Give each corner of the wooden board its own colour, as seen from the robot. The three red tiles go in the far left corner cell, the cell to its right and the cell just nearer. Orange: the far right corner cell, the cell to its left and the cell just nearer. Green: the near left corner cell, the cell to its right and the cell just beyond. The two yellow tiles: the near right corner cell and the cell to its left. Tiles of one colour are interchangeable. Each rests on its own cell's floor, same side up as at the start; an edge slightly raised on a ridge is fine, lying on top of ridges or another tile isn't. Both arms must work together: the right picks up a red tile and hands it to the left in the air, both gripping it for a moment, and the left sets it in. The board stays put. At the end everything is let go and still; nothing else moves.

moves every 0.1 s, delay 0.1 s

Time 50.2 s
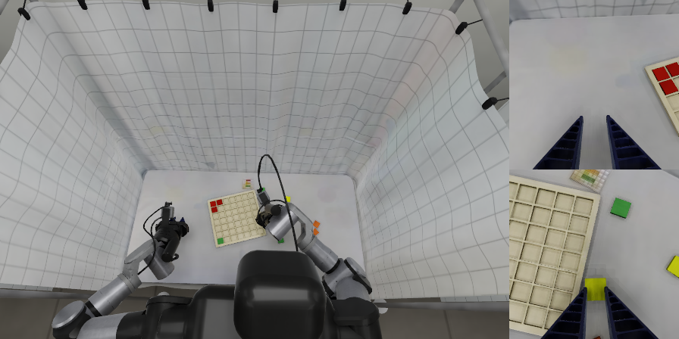C565 R512803337481589541590499543022e570745267 L422795334502571571600500497030e387716237

R466506456501516502490
R477512471501511501490
R483514484501505501490e497500502
R493508496e505496509
R495499503
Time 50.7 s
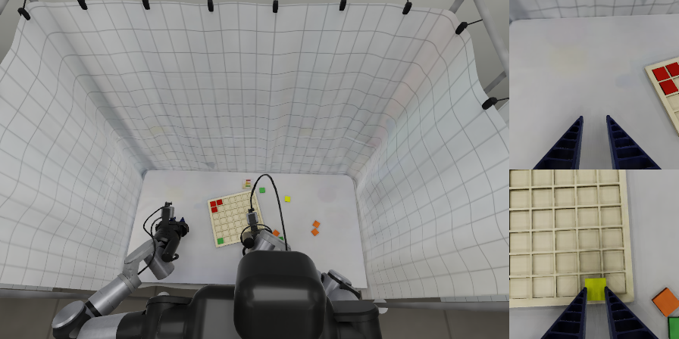C565 R502810320491589544597499522022e562750259 L422795334502571571600500497030e387716237

R495496504
R495496503
R495496503
R495496503
R495496503
R495496503
R496497503
R498498502
R499499501
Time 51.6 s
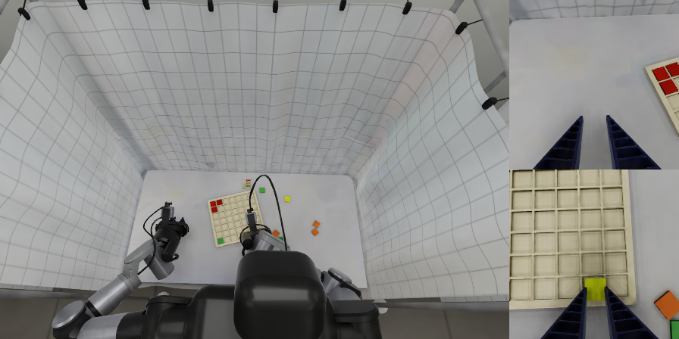C565 R501809320490589545597499523022e563749260 L422795334502571571600500497030e387716237

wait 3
R498500501
R497501501
R498501500
Re505497507
Re505497507
hold
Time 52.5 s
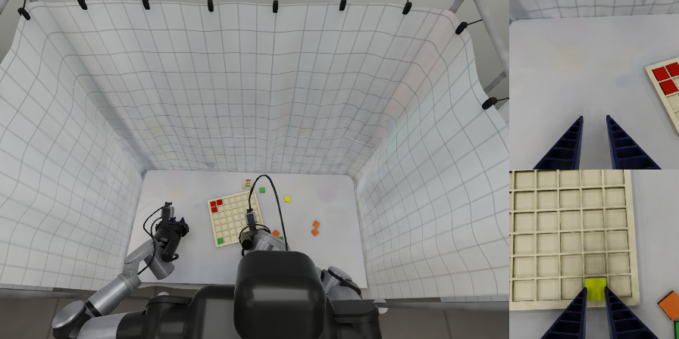C565 R500810321490589545597500523022e563749261 L422795334502571571600500497030e387716237

hold
hold
R500500500500500500514
R500500500500500500507
hold
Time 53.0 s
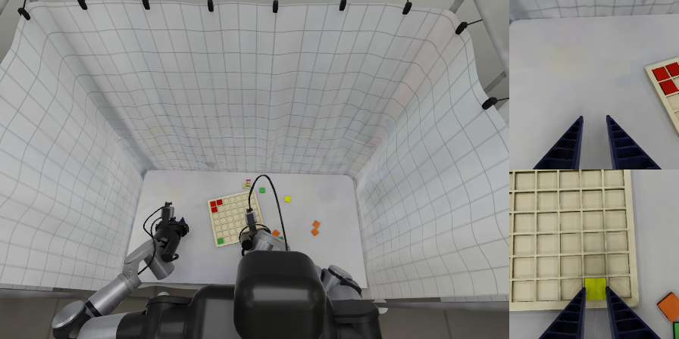C565 R500809321490589545597499523028e563748262 L422795334502571571600500497030e387716237

Re504497506
Re504497506
hold
hold
hold
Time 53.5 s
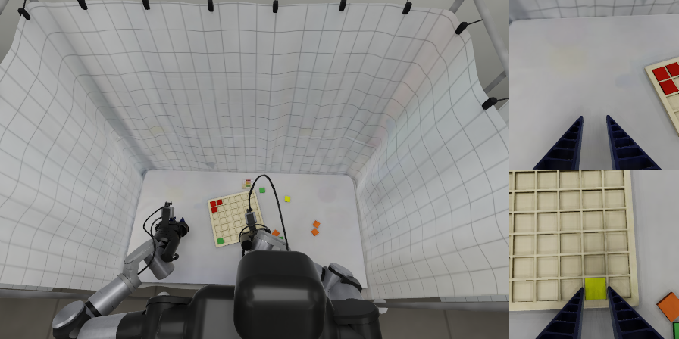C565 R500809321490589545597499523029e565748263 L422795334502571571600500497030e387716237

R508492501501503500500
R516483502502506500500
R535482506504512501500
R549485508506517501500e531499491
R561490508507521500500e533499486
R561492508508521500500
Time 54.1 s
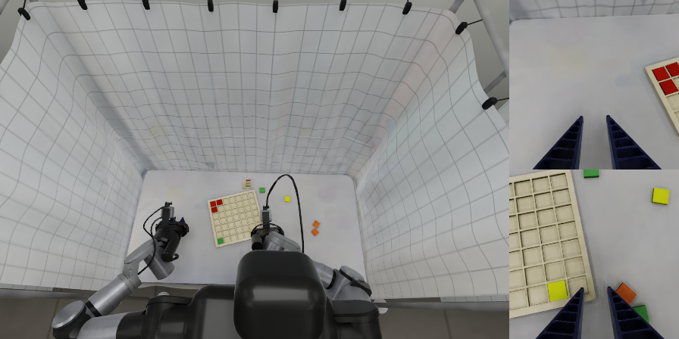C565 R517802323499585553600500503029e573747260 L422795334502571571600500497030e387716237

R565497507507522499500
R566499507507523499500
R566502507507523498500
R565505507507522497500e509502476
R559509507506520496500e503503478
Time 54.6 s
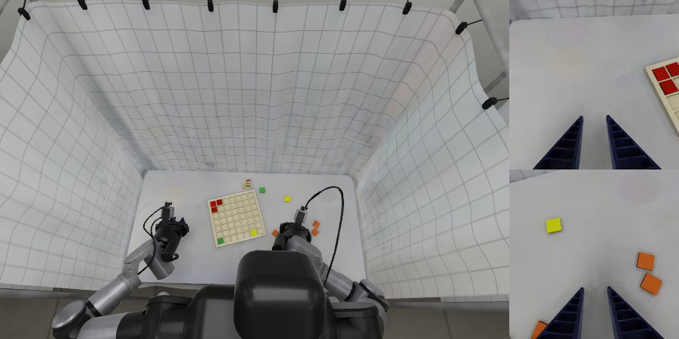C565 R550801328524576560593500463029e585747250 L422795334502571571600500497030e387716237

R553513504505519497500
R536515503503513498500
R523517501502508498500
R511510500501503499500
R504504498
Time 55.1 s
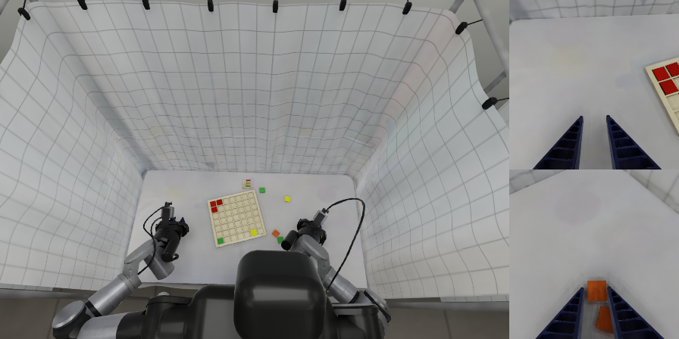C565 R569807330541571558582500442029e586748245 L422795334502571571600500497030e387716237

hold
hold
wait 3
R499505500
R498511500
R498511499
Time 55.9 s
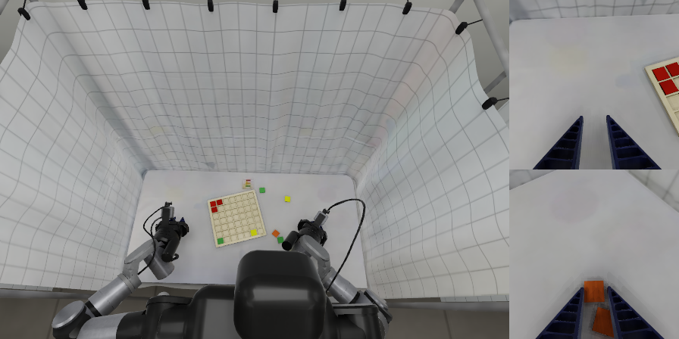C565 R570809330541571558582500442029e586748244 L422795334502571571600500497030e387716237

R499508499
R499503500500501500484
R499501499500501500484
R498501499500500501490
R498501499499500500492
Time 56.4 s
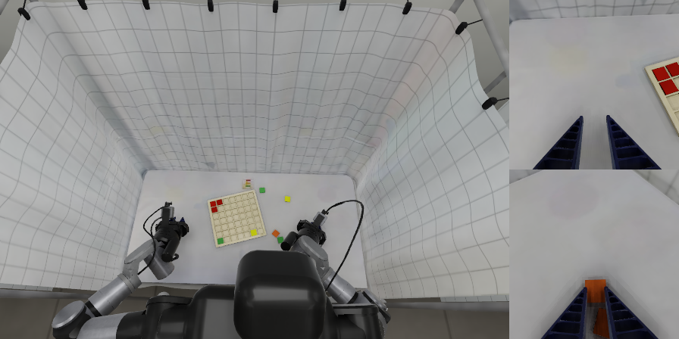C565 R570811330541570558581500442022e585748244 L422795334502571571600500497030e387716237

R499501499499500500492
R499501499500500500492
hold
hold
hold
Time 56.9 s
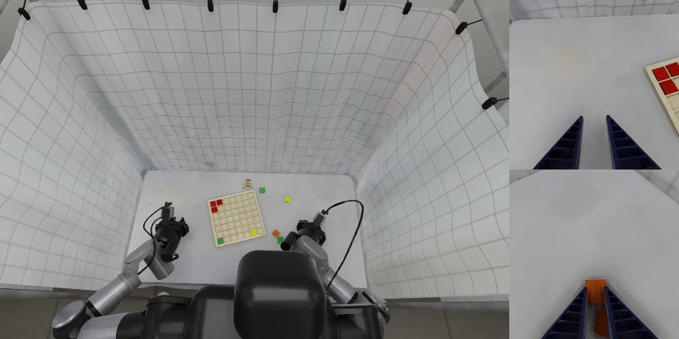C565 R569811330541571558581500442022e584748244 L422795334502571571600500497030e387716237

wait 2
R500494499
R500488499
R486482508500495500490
R471480516500490500490
R451482525501484501490
R441487530501481501490
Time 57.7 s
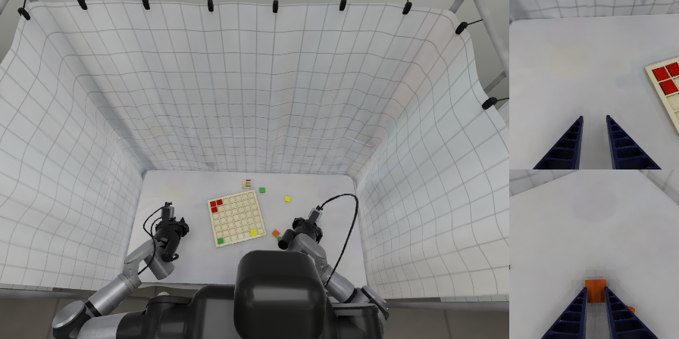C565 R561805333535571561587499451022e583748248 L422795334502571571600500497030e387716237

R437491532501479500490
R437493532501479500490
R437496531500479500490
R438497532501479500490
R439500532501479500490
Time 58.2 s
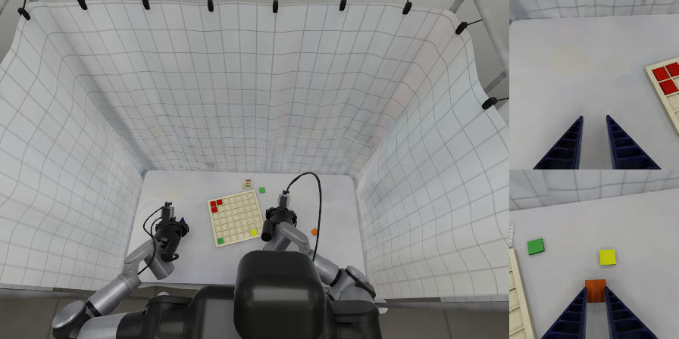C565 R528802349509571569599501487022e573746263 L422795334502571571600500497030e387716237

R439503531501480499490
R445506529501482499490
R451509525500483500490
R470512518500490499490
R484513512501495499490
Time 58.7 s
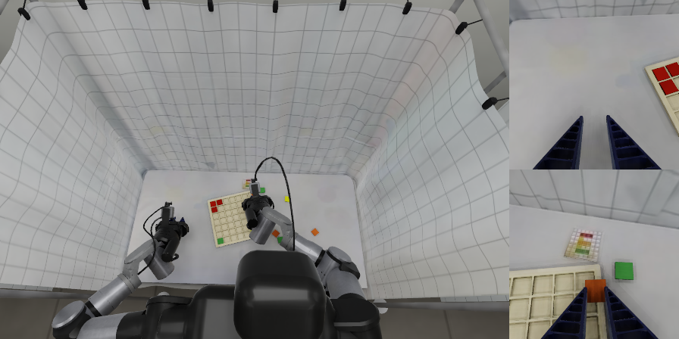C565 R500806362485571569598501520022e561741276 L422795334502571571600500497030e387716237

R494509505e496493510
R499501502e501494508
R500497503
R500498502
R500498502
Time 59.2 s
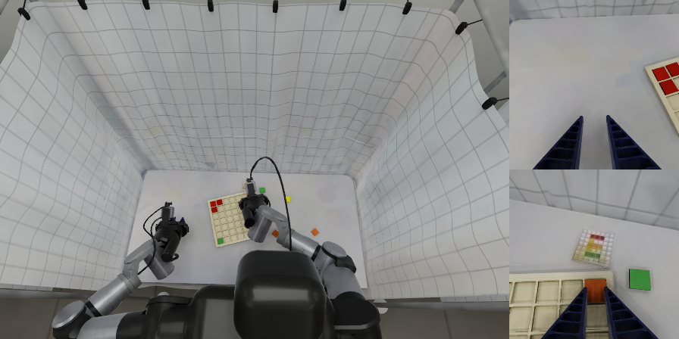C565 R497809364484571568597500523022e558738279 L422795334502571571600500497030e387716237

R499498502
R499498502
R499498501
R499498501
R499498501
R499498501
R499498501
R499498501
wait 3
R500500500500500500514
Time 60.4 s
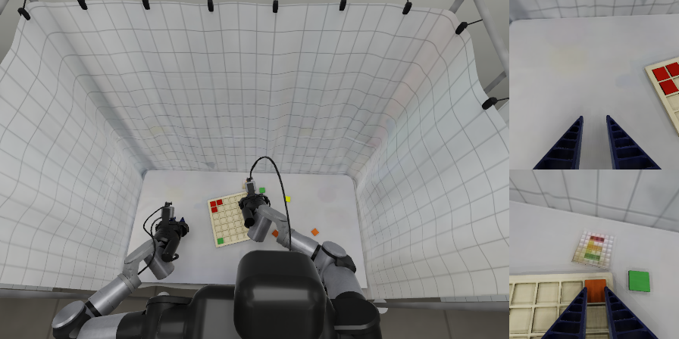C565 R497809364484571569597500523022e558738279 L422795334502571571600500497030e387716237

R500500500500500500508
hold
hold
hold
hold
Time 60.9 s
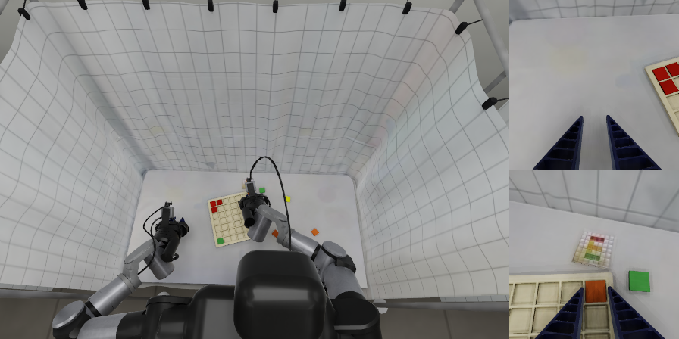C565 R497809364484571569597500523030e558738280 L422795334502571571600500497030e387716237

R505489502498501500500
R509478504497503499500
R525483513493508499500
R537495517487511498500
R534509516491510498500e500483517
R517516509496505499500e497490509
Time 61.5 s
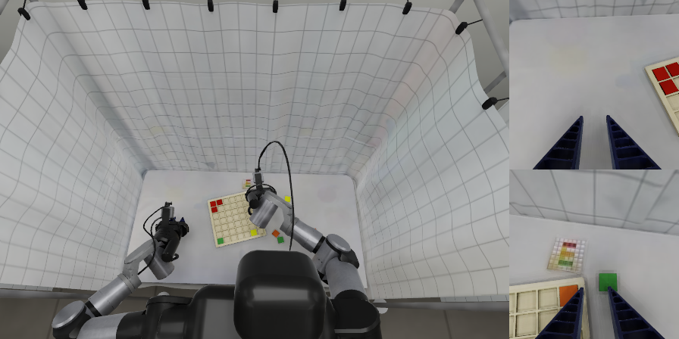C565 R507804368492580560599501512030e560733284 L422795334502571571600500497030e387716237

R507515501
R503504501
hold
hold
hold
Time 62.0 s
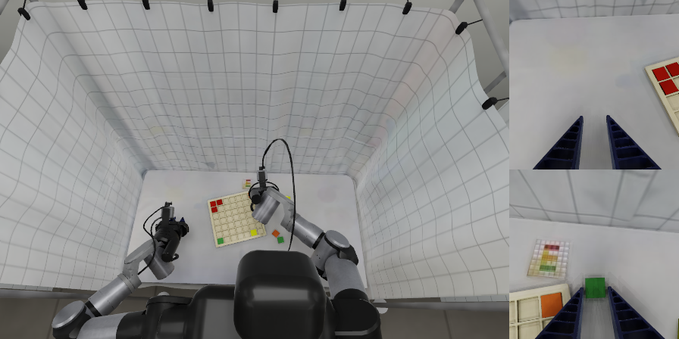C565 R510808369494581558600500510030e559731287 L422795334502571571600500497030e387716237

hold
R500506500
R500511500
R500511499
R500508499
R500504499500500500483
R500501499500500500483e504495505
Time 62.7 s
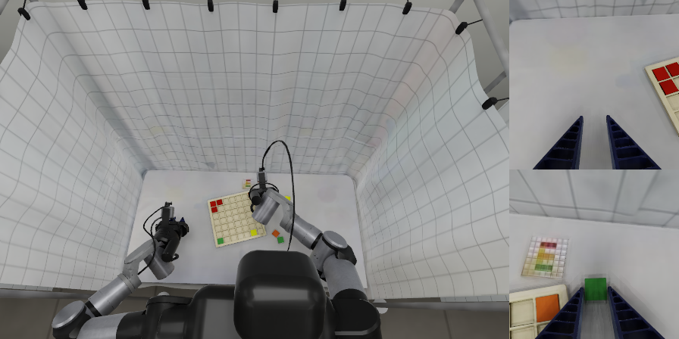C565 R510811370494581558599500510026e557731286 L422795334502571571600500497030e387716237

R500501498500500500490e504495505
R501501499500500499491
R501501499500500500491
R501501499500500500491
hold
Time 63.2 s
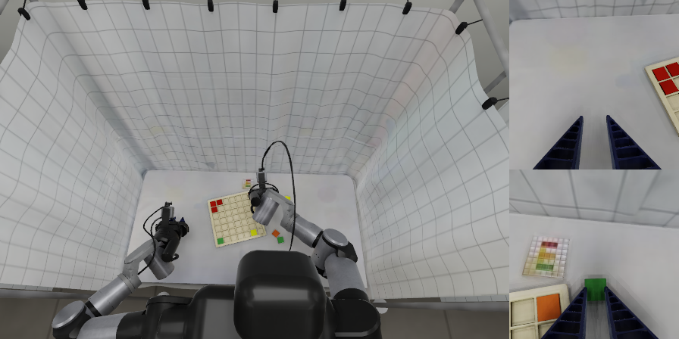C565 R510811369494581558599500510022e558730287 L422795334502571571600500497030e387716237

hold
hold
R501495500
R501488500
R492483492500492500490
R482481484500484501490
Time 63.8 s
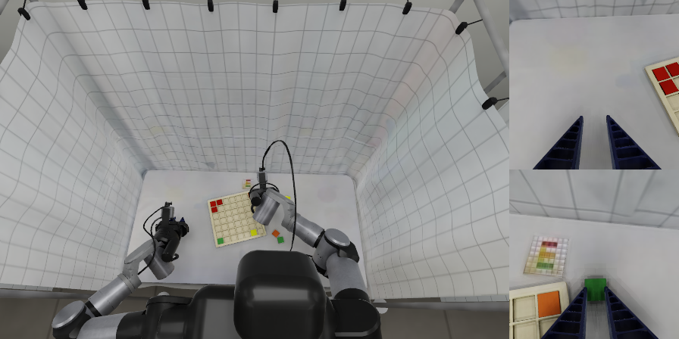C565 R510808368493581558599500512022e561730288 L422795334502571571600500497030e387716237

R474486473500475501490
R469489467500469500490
R466493464500467500490
R466494464500467501490
R467495466501468501490
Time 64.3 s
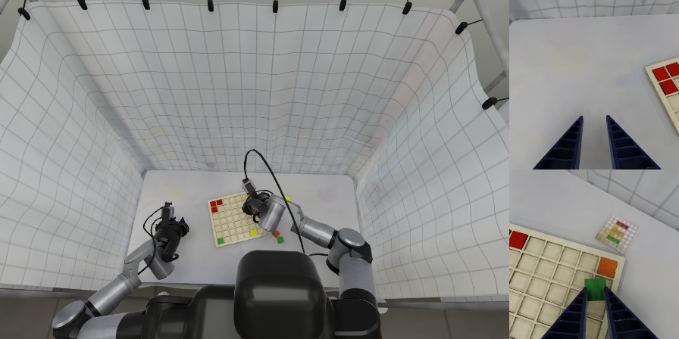C565 R495803353465581547581500559022e571728288 L422795334502571571600500497030e387716237

R468496467501468500490
R468498466500468500490
R469499468501468500490
R471501470501470500490
R472502471500472500490
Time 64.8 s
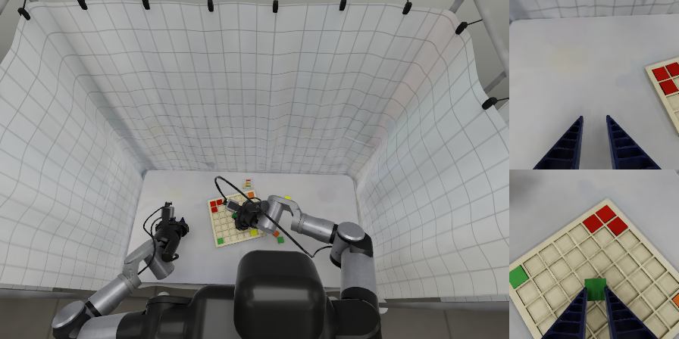C565 R478802335445581519533500594022e570724292 L422795334502571571600500497030e387716237

R474504473500474500490
R475506474500475500490
R479508477500478500490
R482509481500481500490
R488511488500488499490
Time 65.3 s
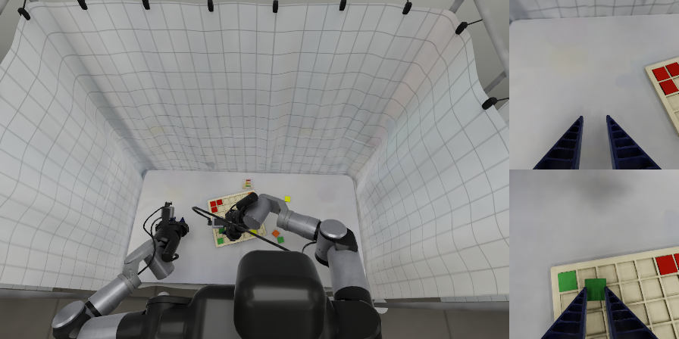C565 R465805320441581492486500599022e558723293 L422795334502571571600500497030e387716237

R492511494500494499490
R497507499
R499502500
hold
hold
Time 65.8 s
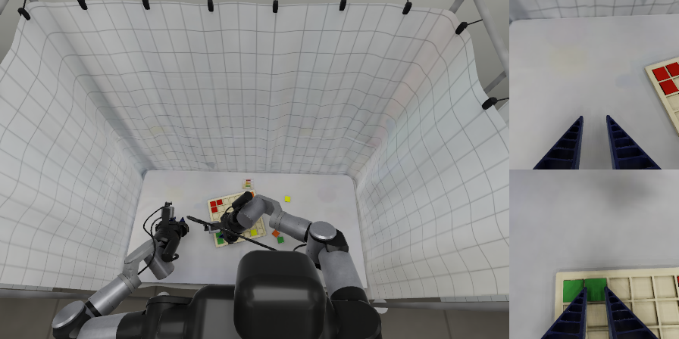C565 R463809318443581487477500597022e551724292 L422795334502571571600500497030e387716237

hold
R500501501
R500503502
R500503501
hold
hold
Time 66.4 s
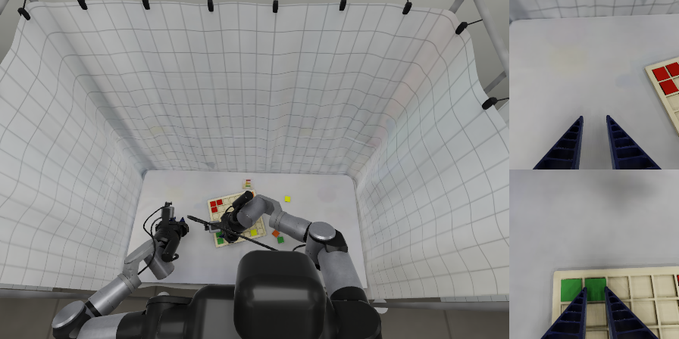C565 R463809318443581487477500597022e551724292 L422795334502571571600500497030e387716237

hold
R500500500500500500514
R500500500500500500507
hold
hold
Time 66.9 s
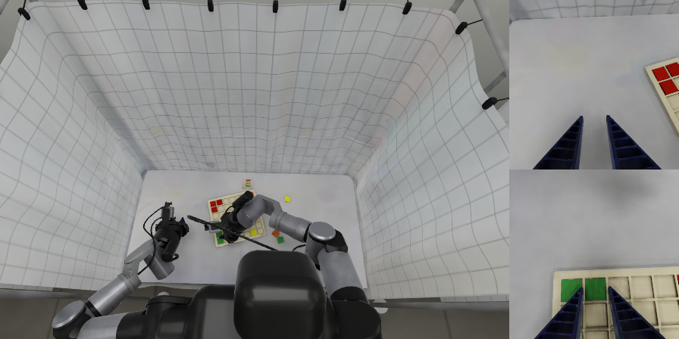C565 R463809318443581487477500597030e551724292 L422795334502571571600500497030e387716237

hold
hold
R500489500
R500478500
R500483503
R500494502
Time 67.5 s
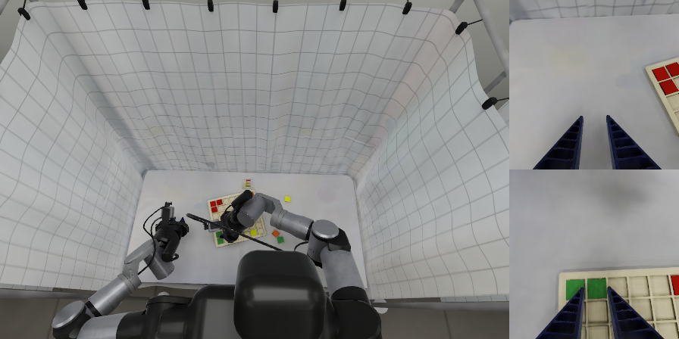C565 R463805318443581486478501598029e553723293 L422795334502571571600500497030e387716237

hold
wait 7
R501501497e502502499
R503501490497502500500e507508495
R506502482494504501500e514517489
R510502479493507502500e520523483
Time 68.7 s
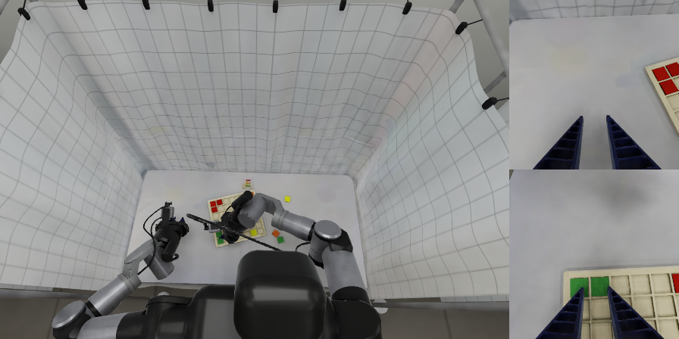C565 R464804316443581486479502598029e556725291 L422795334502571571600500497030e387716237

R515501480493510502500e526528477
R522499485494514501500e529530470
R531497495496519500500e532531464
R542498505498523499500e532529458
R553499512499526497500e531525454
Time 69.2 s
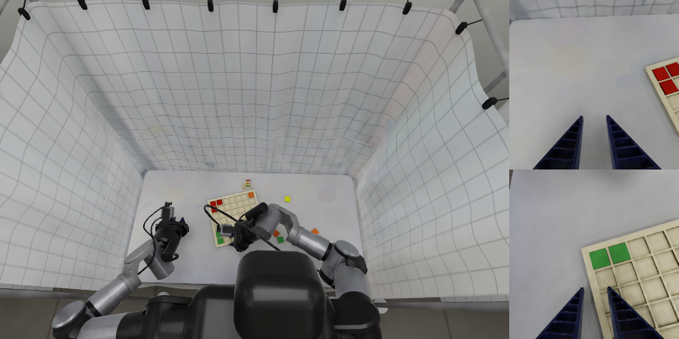C565 R477805311441581494505511599029e569738277 L422795334502571571600500497030e387716237

R564500516500529494500e529520453
R572499517502529493500e527515453
R573498513503528493500e523511455
R568498509502525493500e518507461
R553497504501519494500e513503472
